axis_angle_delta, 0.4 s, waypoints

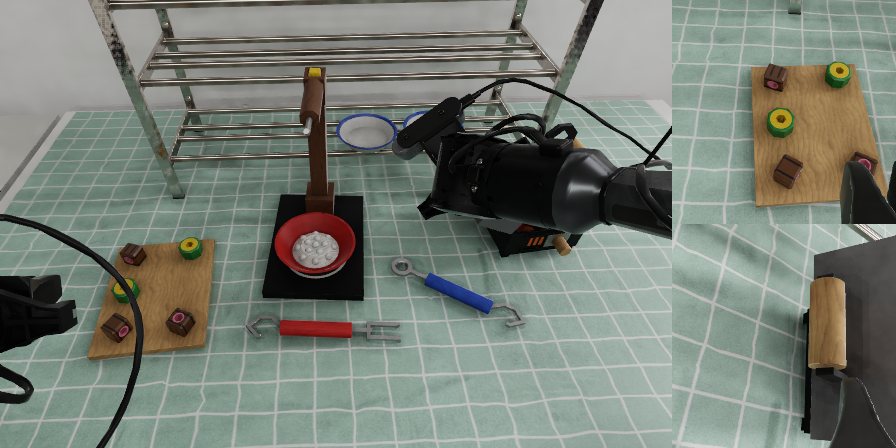R 418 -164 164, 69 -36 -63, 14 -79 60, 30. L 228 292 215, 79 0 -61, 0 -100 0, 14. Camera 0 29 528, 69 -2 -72, -3 -100 -1

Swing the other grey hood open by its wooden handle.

right position: -3.6 -5.7 7.2; rotation: 0.85 0.17 0.51 20.9; gripper: 3.1
left position: 0.0 0.0 0.0; rotation: -0.72 -0.59 0.37 0.1; gripper: 1.4
